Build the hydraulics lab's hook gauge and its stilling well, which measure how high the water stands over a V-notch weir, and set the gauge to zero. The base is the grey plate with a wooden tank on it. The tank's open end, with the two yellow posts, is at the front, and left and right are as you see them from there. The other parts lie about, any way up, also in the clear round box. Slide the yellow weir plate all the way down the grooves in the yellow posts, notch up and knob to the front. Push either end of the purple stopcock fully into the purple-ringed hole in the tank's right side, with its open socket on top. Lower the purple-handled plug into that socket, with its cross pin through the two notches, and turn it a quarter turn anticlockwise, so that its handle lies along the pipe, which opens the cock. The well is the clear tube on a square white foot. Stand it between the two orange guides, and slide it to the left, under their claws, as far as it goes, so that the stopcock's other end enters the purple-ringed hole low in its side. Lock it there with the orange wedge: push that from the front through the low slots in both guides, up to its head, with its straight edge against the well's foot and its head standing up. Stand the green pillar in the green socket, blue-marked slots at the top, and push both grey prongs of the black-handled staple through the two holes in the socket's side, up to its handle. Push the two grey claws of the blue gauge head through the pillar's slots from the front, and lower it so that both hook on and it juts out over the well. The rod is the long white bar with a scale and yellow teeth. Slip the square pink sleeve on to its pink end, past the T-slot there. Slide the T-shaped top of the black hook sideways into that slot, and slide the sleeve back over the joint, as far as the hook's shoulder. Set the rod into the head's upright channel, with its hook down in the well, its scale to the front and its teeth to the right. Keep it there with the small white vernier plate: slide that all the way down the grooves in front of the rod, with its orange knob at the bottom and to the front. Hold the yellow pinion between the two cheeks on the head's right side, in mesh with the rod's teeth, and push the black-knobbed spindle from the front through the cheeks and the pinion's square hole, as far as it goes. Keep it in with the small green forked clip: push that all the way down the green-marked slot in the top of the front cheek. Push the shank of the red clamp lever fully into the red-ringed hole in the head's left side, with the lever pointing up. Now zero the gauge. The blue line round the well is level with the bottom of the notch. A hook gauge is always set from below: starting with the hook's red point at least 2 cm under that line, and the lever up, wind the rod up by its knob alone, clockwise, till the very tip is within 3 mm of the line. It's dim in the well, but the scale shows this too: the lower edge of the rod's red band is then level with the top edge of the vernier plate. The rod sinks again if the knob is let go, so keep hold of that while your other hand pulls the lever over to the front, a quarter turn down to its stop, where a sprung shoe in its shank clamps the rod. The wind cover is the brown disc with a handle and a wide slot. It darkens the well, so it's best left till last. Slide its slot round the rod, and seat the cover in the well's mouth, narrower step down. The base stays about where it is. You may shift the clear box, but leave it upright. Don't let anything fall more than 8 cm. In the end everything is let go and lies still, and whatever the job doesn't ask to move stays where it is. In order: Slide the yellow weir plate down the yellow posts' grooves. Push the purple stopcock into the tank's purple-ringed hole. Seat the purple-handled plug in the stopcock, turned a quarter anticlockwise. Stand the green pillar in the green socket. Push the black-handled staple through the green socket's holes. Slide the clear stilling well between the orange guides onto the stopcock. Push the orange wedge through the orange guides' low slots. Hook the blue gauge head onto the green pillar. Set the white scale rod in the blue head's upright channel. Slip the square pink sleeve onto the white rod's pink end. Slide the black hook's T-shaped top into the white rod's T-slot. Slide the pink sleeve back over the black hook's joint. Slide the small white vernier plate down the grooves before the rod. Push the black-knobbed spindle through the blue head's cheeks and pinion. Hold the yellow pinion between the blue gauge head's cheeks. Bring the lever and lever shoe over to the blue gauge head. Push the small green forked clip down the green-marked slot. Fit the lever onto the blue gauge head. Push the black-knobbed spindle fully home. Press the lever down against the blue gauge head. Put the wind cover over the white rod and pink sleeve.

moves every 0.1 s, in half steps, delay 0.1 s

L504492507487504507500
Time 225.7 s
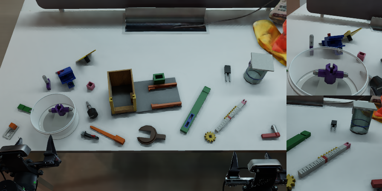C559 R578683311502519598600497499088 L420678320495510599599487506088

L508482515475506515500
L512470524470510522460
L512472530469512524460
L510480539469512524460
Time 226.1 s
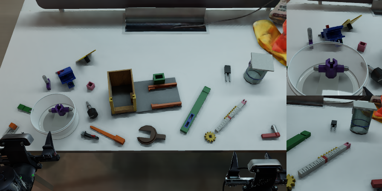C559 R578683311502519598600497499088 L421675323498526597600496503065

L511480543470514526467
L511484553471516526479
L513486559473516525492
L515492566476518527500
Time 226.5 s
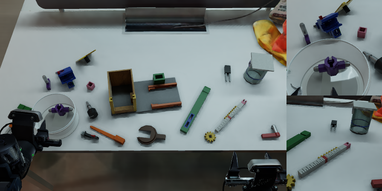C559 R578683311502519598600497499088 L423672332501545589599511494023

L514492571478518526500
L508494548486512518500
L510498547488514518500
L513502559486516520500
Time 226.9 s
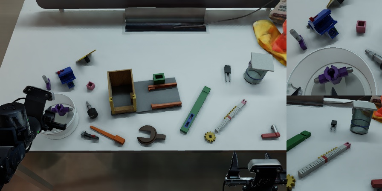C559 R578683311502519598600497499088 L425672344502557582596523482023

L515502560488516519500
L515502560492516518500
L515504566493516520500
L516506572495518520500
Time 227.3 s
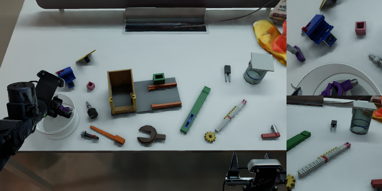C559 R578683311502519598600497499088 L427673356503564577590531471023

L518508572497518519500
L520510571497518519500
L521510573499518519500
L521510573501516518500
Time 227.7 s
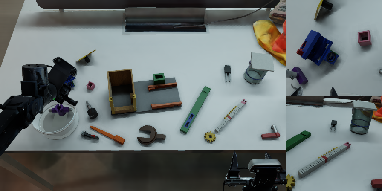C559 R578683311502519598600497499088 L431677369503568574582540459023

L519512574502516518500
L521512573502516518500
L521512573504516517500
L523512573506516517500
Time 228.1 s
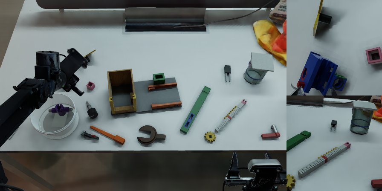C559 R578683311502519598600497499088 L434681383503569572573548451023

L521514573506516517500
L519514576506516517500
L518514570506514515500
L517512560505512513500
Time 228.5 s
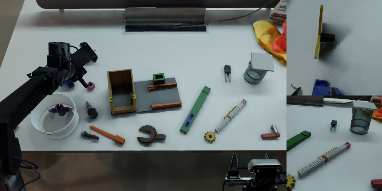C559 R578683311502519598600497499088 L438686397503568573562556445023

L514506546507508511500
L512502538506508509500
L508500533506506507500
L507500529503506505500
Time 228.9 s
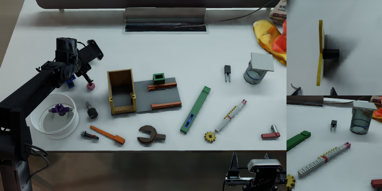C559 R578683311502519598600497499088 L440690405503567574555561443023

L508500523503504505500
L506500517503504503500
L506500515503504503500
L506496517
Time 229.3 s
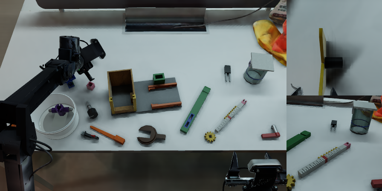C559 R578683311502519598600497499088 L441692409502567574552563442023

L506496517505502503500
L506496515
L505494511
L502490508
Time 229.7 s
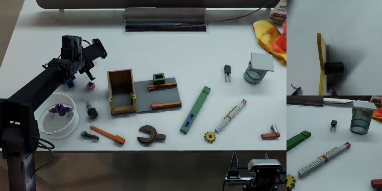C559 R578683311502519598600497499088 L441693411502567575550564442023

L501486504
L501488504
L501488504
L501488504
L501488504
L500492502
L500494502
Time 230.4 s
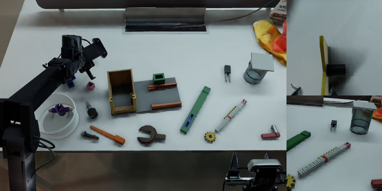C559 R578683311502519598600497499088 L441693411502566575550564442023

L502494500
L502496500
hold
hold
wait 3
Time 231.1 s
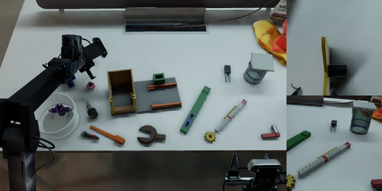C559 R578683311502519598600497499088 L442692412502566575550565442023

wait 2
L502518522498500500500
L504532540
L504548538
L500556525492500502500
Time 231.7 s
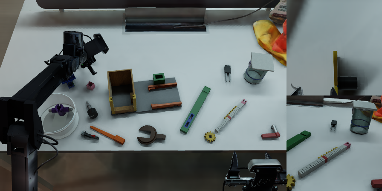C559 R578683311502519598600497499088 L443693417502564577550566444023

L500542523495500503500
L499532521
L499528511
L498528507
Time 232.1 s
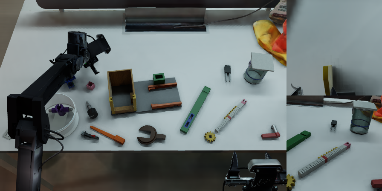C559 R578683311502519598600497499088 L443698421502565576550566443023

L496526509
L496528509
L498528507
L496528507
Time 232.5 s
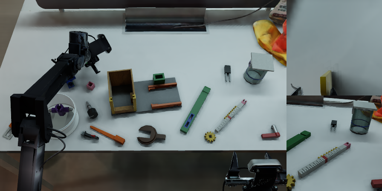C559 R578683311502519598600497499088 L444700424502565576550566443023

L496526507
L497524505
L498522500
L498518499
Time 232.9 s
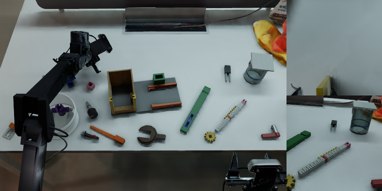C559 R578683311502519598600497499088 L444701425502565576549566443023

L497518497496500501478
L497518497496500501478
L497516497496500501491
L498510499
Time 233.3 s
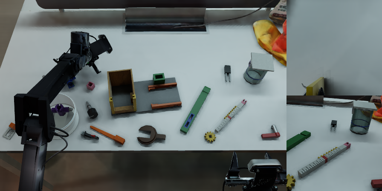C559 R578683311502519598600497499088 L444702425502565576549565442004

L497510497
L497510497
L499510496
L499508496
L499508496
L497508497
L499508496
L499506496
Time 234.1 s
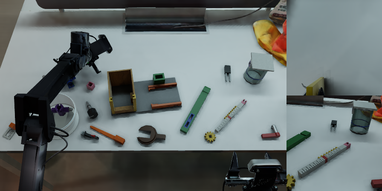C559 R578683311502519598600497499088 L444702426502565576549566443004

L499506496
L499506496
L499506496
L499506496
L499506496
L499506496
L499506496
L500506498
L500506498
L500504498
R481488507 L498484492
R464476511 L498460486
R456462515506502499500 L504432484498502499497
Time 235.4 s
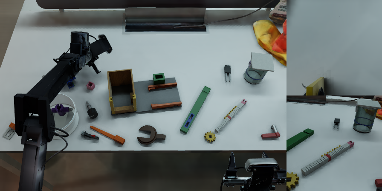C559 R575683311500521598600496501088 L443702424502566575549565441004

R461456516510506499500 L510408491
R467462515509506502500 L516392500509504496497
R463462516509506502500 L529376499515508492497
R455462518507504502500 L537372493514510490497
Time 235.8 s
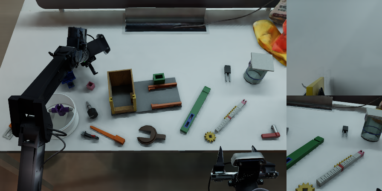C559 R566678314500520598600493501088 L442697418501574567548558434004

R451462519509504502500 L546374484512512489497
R472470513507504502500 L538400496514510490497
R469472514507504502500 L540410488512512491497
R454474516506504500500 L546414478508514490497
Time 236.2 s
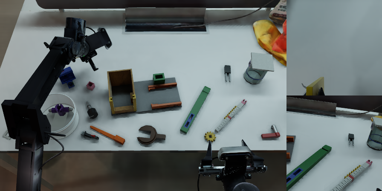C559 R558674317501517598600491500088 L448686413508577564547554430004

R441472519508502500500 L551404466505516488497
R466476513507504502500 L544412485512514489497
R464476513507502502500 L545422480512514489497
R451482517506502500500 L550428471507516488497
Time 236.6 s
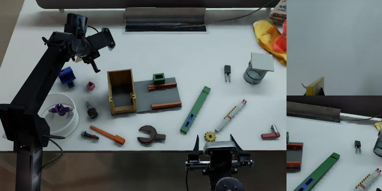C559 R550671319502515599599490499088 L454681405515581557543546423004

R435482521508500498500 L556424459505518486497
R460482514506502500500 L546430478509514487497
R458486515506502500500 L548436478509516487497
R445492518506502499500 L549442467505518486497
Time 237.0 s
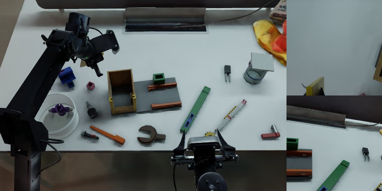C559 R540669323502513599599488499088 L460677396523584549539538416004

R427494521507500496500 L557436455502520483497
R454490514506502499500 L547440476509514485497
R456494513506502500500 L547446474507516486497
R445502518506502499500 L549452467502516485497
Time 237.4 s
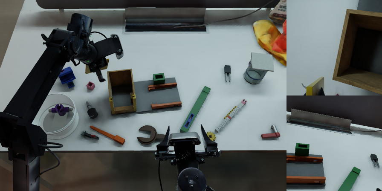C559 R529669326503510599599485499088 L466674387532586540534529411004

R427508521507500496500 L557450455499518482497
R452500514506502499500 L550452469504516484497
R454504514506502499500 L548454471504516484497
R445510518506502499500 L549456467502516483497
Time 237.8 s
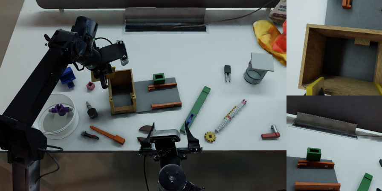C559 R518671330503507600598483498088 L473673377539588529528518406004

R429520520507498494500 L555458457499518480497
R452510512505500497500 L547458474504514483497
R455512511506500499500 L547460476504514483497
R446518516506502499500 L547462474502514483497
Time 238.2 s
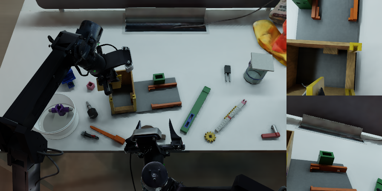C559 R508675333504504600598480497088 L479673368545587517522507403004

R433530519505500497500 L551464466499516480497
R455518511 L544464479504514483497
R457520511503500497500 L535470493509510485497
R450524515 L529476501511508487497
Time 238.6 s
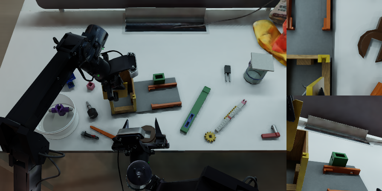C559 R498680336504501600597478496088 L484673361550586506517497401004

R444532514503498495500 L528480503511506487497
R457524511 L531476507515506486497
R467518506504500499500 L529474515517506485497
R472514505 L524472521517504487497
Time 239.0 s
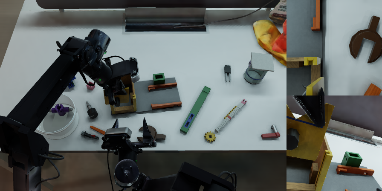C559 R489685339504500600597476496088 L485676358551586502515493401004

R476514504 L522474521517504487497
R481510505502500500500 L519476520518502489497
R484508504 L519472520518502489497
R486508502 L520468522520502489497
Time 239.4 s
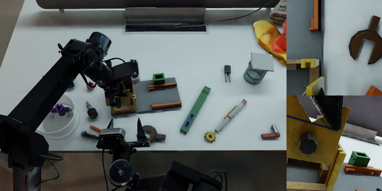C559 R485689340504499600597475495088 L485678358552586501515493401004

R486506502 L520468522520504489497
R484506502 L520470522518504489497
R486506502502498500500 L520468522518502489497
R491504498 L520468522518502489497
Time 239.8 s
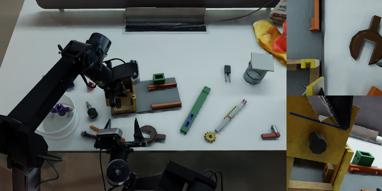C559 R483690341504498600597475495088 L485678358552585502515493401004

R493500498 L520468522518502489497
R493496498 L520464522518504489497
R496498499 L519464520518504489497
R496498499 L516470514514502490497
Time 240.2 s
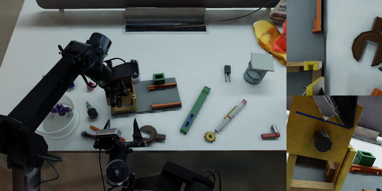C559 R482691341504498600597475495088 L486678359553585504514495401004

R496498499 L509480512511502493497
R498498499 L503492512508500498497
L501496510
L501498510
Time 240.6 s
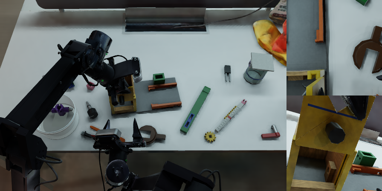C559 R482691341504498600597475496088 L488675359556583506513498401004

L500498508
L500498508
L498498509
L497500505
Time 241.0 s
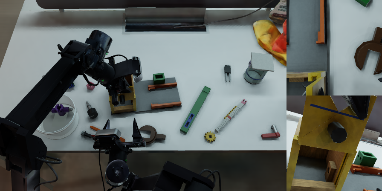C559 R482691341504498600597475496088 L488675359556582507513499401004

L497500505
L497500505
L497500505
L499500502
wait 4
L498494500
L500488500502500501498
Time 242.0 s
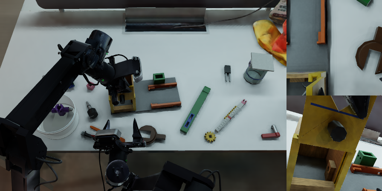C559 R482691341504498600597475496088 L488675360556583507513500401004

L500484498
L501484498502502501498
L500492492
L502502483487504499497
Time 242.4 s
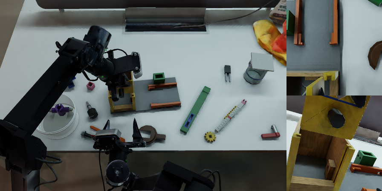C559 R482691341504498600597475496088 L488671364555582515514509401004

L501510481484502500497
L501518481482502501497
L502518477482502501497
L503514472483504498497
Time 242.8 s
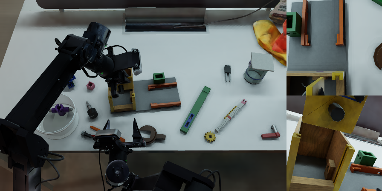C559 R482691341504498600597475496088 L487670366554582516514510401004

L505514470483504498497
L505514470483504498497
L507514469483504498497
L507514469481504499497
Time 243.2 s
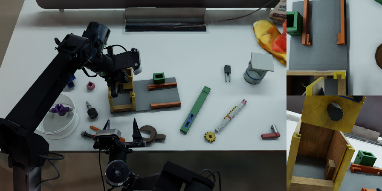C559 R482691341504498600597475496088 L487670366554583516513510401004

L506510474485502498497
L504506483491502498497
L502502491
L501496496
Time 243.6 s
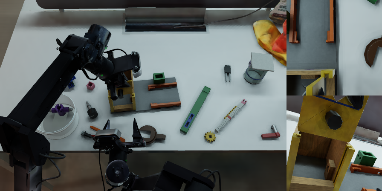C559 R482691341504498600597475496088 L487672363554583510512503401004

L501496496
hold
hold
hold
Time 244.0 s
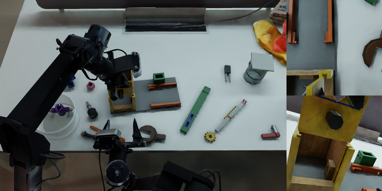C559 R482691341504498600597475496088 L487672363555583509512503401004

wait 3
L502504500498500500497
L504506499496502499497
L504506499
L502508500
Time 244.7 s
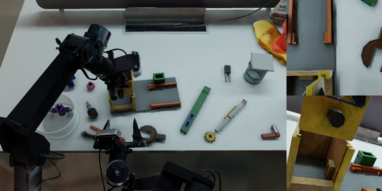C559 R482691341504498600597475496088 L488671362555583508512502401004

L500510502
L500508502
L500508502
L499506502
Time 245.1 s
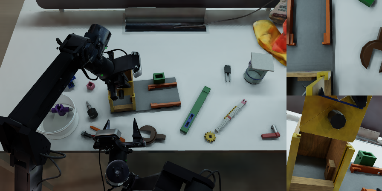C559 R482691341504498600597475496088 L488672362556583508512501401004

hold
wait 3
L500504500
L500506502
L499510502
